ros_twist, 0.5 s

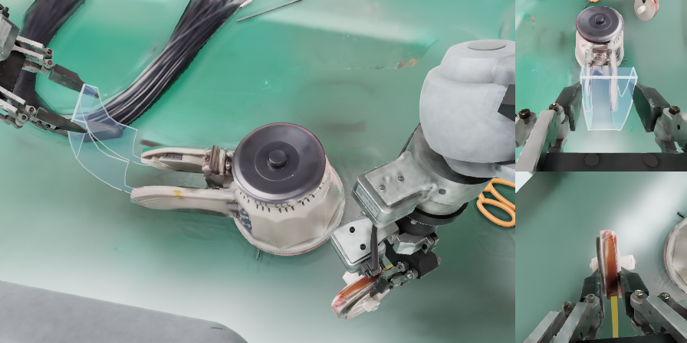R 230 -184 117, -24 25 -94, 71 70 0, 20. L 341 167 254, 4 -71 -71, -100 -6 0, 48. Camera 33 -199 791, 42 23 -88, 21 -96 -15

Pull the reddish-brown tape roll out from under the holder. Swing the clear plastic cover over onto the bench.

right_twist: {linear: {x: -0.016, y: 0.125, z: 0.002}, angular: {x: 0.01, y: -0.01, z: -0.45}}
right_gripper: {position: 0.000}
left_twist: {linear: {x: -0.011, y: 0.141, z: -0.045}, angular: {x: -0.07, y: -0.01, z: 0.01}}
left_gripper: {position: 0.004}
